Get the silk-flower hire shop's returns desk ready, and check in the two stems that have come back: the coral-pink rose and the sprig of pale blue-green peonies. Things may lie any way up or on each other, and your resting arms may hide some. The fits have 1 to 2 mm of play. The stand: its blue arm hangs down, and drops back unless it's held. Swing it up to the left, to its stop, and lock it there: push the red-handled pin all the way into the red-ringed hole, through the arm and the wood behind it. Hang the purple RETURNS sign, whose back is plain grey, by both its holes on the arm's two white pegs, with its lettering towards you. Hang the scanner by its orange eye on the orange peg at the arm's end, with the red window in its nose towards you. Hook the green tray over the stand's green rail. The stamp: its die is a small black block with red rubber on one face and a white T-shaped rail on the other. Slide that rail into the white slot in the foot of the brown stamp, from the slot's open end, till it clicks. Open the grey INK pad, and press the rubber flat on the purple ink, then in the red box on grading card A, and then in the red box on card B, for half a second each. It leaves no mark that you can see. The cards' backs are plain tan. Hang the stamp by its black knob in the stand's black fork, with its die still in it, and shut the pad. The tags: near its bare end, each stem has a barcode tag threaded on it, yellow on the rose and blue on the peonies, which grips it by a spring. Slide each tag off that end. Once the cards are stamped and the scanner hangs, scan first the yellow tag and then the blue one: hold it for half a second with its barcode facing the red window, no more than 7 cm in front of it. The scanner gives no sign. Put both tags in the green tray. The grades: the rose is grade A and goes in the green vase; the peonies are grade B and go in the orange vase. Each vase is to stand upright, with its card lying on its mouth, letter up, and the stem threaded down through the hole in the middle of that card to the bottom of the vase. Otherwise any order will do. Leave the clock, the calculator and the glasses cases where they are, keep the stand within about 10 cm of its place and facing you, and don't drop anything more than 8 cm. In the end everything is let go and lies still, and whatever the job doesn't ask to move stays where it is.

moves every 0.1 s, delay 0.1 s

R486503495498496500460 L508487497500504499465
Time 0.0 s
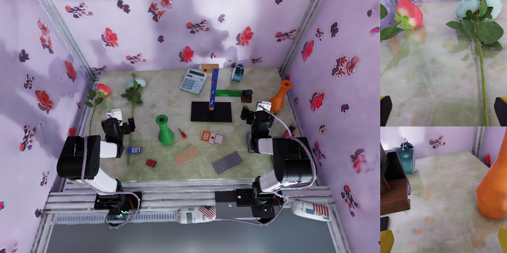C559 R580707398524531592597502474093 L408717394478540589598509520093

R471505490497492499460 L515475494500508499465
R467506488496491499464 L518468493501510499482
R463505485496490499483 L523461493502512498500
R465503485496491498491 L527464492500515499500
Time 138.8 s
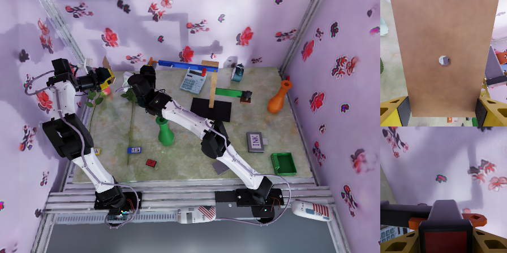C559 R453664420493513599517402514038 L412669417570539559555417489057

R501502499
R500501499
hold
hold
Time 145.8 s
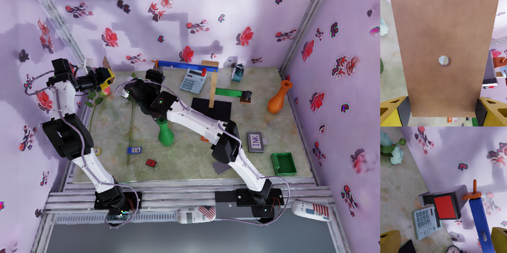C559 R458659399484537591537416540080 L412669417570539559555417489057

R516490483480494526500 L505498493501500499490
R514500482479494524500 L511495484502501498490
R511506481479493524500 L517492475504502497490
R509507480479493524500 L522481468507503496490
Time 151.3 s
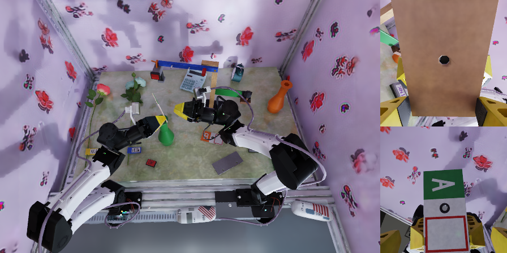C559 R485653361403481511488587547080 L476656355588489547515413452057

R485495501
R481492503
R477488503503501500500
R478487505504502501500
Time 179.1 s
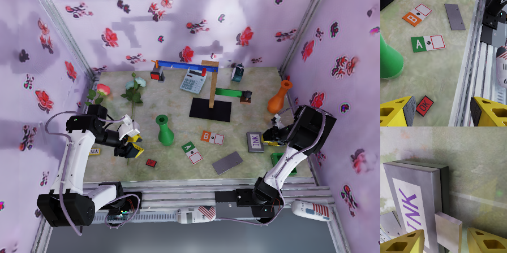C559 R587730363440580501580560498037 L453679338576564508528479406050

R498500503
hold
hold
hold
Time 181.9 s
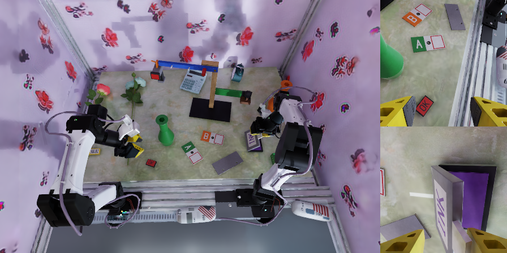C559 R573714366473596501596527501037 L453679338576564508528479406050

R493486496500504484500
R494486498501504484500
R495487499501504484500
R495487499502504483500
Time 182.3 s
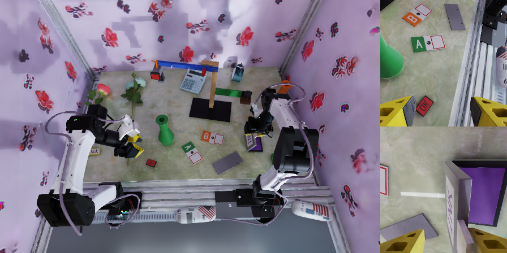C559 R567713365483599499599517501037 L453679338576564508528479406050

R494488500502504483500
R493489501502504484500
R494490502502505484500
R496491503503505483500
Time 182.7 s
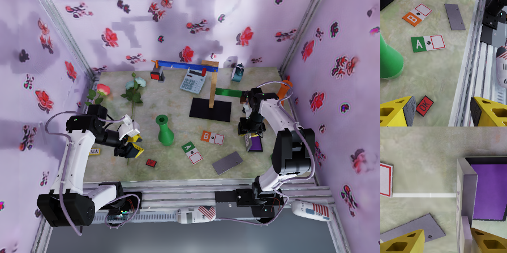C559 R561713364494600498600506501037 L453679338576564508528479406050

R497492506503504484500
R498493508504504484500
R501494509504504486500
R503494509504504488500
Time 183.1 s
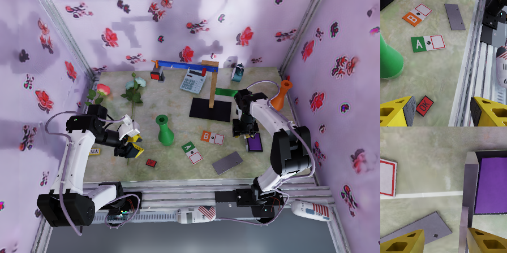C559 R556714363505600497600495501037 L453679338576564508528479406050

R507492509504504490500
R509492510504503492500
R509491510504502493500
R509491509504501494500
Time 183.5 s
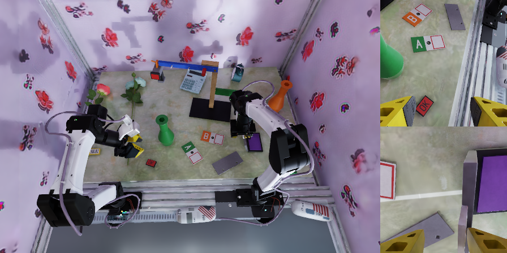C559 R555714363508600497600492499037 L453679338576564508528479406050

R508480509504501494500
R506469509504501494500
R504461508503501495500
R504461503502501495500
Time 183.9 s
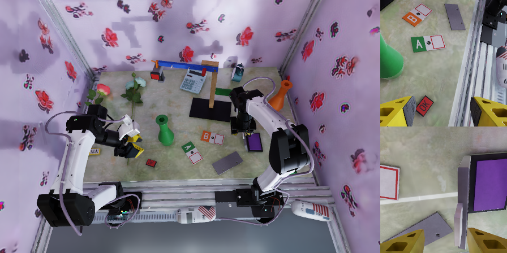C559 R555707366508600500600492498037 L453679338576564508528479406050

R506473498500501495500
R507486496499500494500
R508493496499500495500
R508495500500500495500
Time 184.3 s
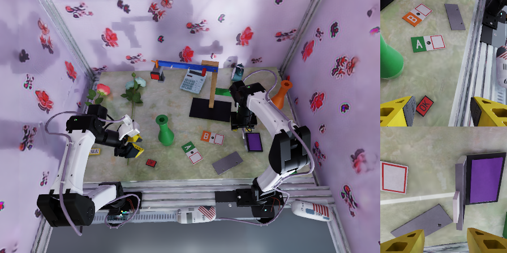C559 R554702365509600499600491498037 L453679338576564508528479406050

R507495502502500496500
R507495503502500496500
R506495504502500497500
R504496503502500498500
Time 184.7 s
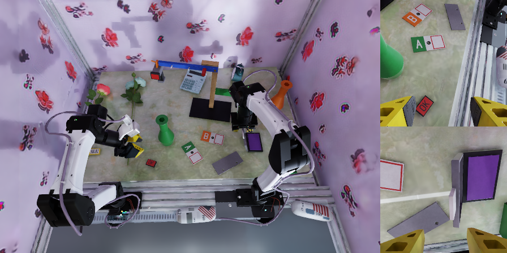C559 R555701365512599499599488498037 L453679338576564508528479406050

R503498502
hold
hold
hold
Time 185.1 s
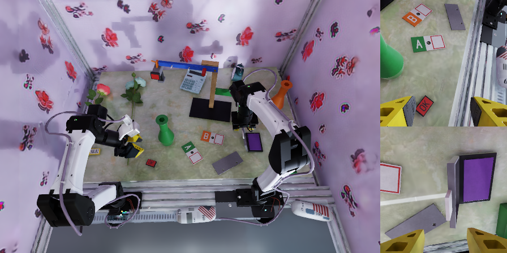C559 R556701365513599500599487498037 L453679338576564508528479406050

hold
R500497504502501500516 L501506500501503505500
R501494508504501501516 L502511500502505510500
R504487519509502501509 L502518501503507517500
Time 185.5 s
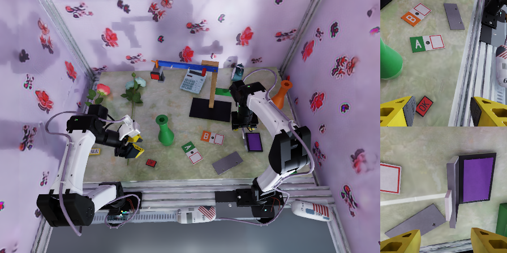C559 R556700366513599501599487498052 L455680336575566505525479405050

R507480528513502502500 L500522503505507522500
R510475537517503502500 L498525506506507524500
R510473542520503502500 L497526509506506525500
R508473545522502502500 L496527511507505526500
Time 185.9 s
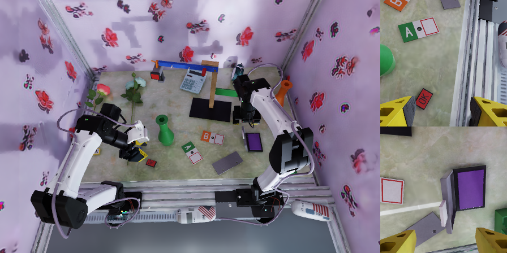C559 R559694373512599511599488492052 L457686333561579498515486402050

R508473547523501502500 L496527512506505526500
R508476549522501502500 L495527513507505527500
R507477550523501502500 L495527513507505527500
R507480552522500502500 L496526514508505526500
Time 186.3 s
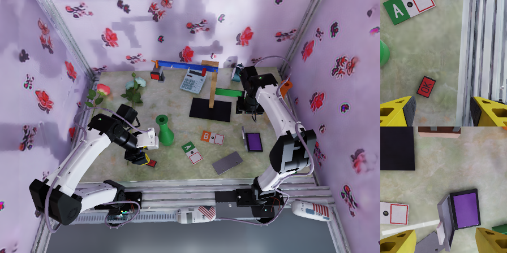C559 R562688383512596526599492486052 L458694332540591495505492400050

R506482552522500502500 L496525514509505526500
R506483552521500502500 L496524515510505526500
R505484552521500502500 L496524514510505526500
R503486546518500501500 L496523514510505526500
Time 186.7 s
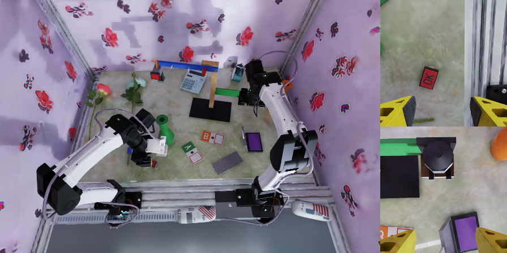C559 R564685392511591539598495483052 L460701332517598496495497400050

R502487540516499501500 L496523514510506526500
R500488532513499501500 L496522514510506526500
R500489526511499501500 L497521515511507526500
R500490522509499500500 L497519515511507525500
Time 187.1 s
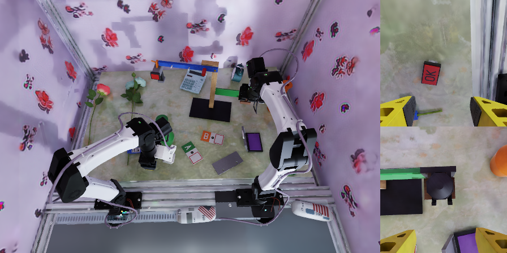C559 R565684397511589545598497482052 L460709331493600499484498401050

R499492520508498500500 L498517515512507524500
R500492519508498500500 L498510516511505517500
R500493519508499500500 L500507516510505515500
R500493517507499500500 L500505516510504514500
